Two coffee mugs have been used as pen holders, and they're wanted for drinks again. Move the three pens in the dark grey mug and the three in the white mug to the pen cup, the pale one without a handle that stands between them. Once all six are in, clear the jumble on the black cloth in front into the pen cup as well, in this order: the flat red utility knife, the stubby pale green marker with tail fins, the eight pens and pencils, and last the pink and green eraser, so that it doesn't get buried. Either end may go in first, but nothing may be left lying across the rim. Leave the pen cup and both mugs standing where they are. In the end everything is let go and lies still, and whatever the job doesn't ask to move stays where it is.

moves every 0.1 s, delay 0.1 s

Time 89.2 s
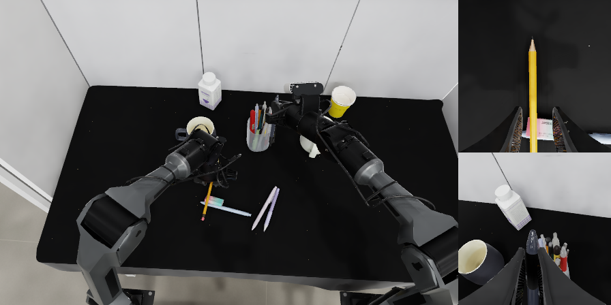C562 R533666377459549577591526532008 L491713342503600507599498484024

R494492514518498500492 L495498499
R495492512517498500492 L496499500
R496490510515498500492 L497499500
R496489509514499501492 L498499501
R496490508513499500492
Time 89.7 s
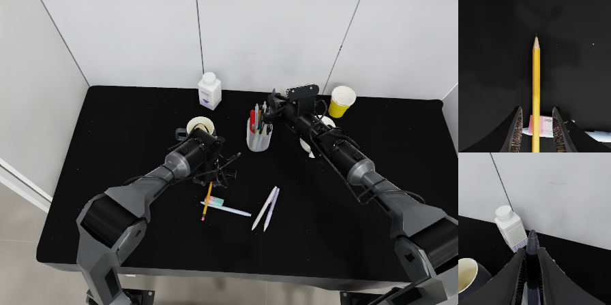C562 R531667383457534583590518540008 L490712342502600506599499486024

R496490506511499500492
R497490506510500501492
R497490506511499501492
R498490503509499501492
R498491500506500502492
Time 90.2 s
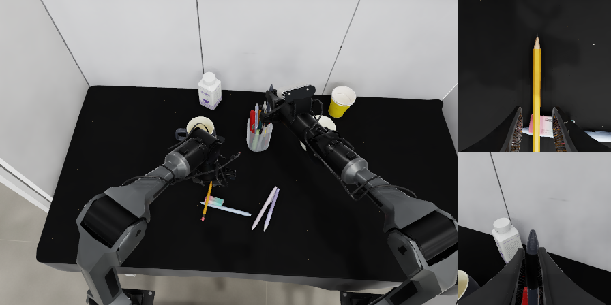C562 R530667386456525586590511543008 L490712342502600506599499486024

R499491498504500502492
R499491498503500502492
R498491498502499502492
R498491498503499502492
R499492498
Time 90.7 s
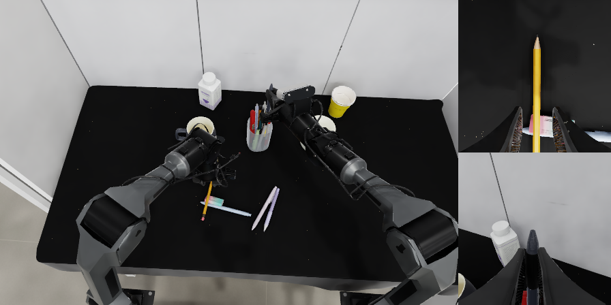C562 R530666387456523587590510543008 L490712342502600506599499486024

R499493498
R499495498
R500496498
R500496499
R500497499
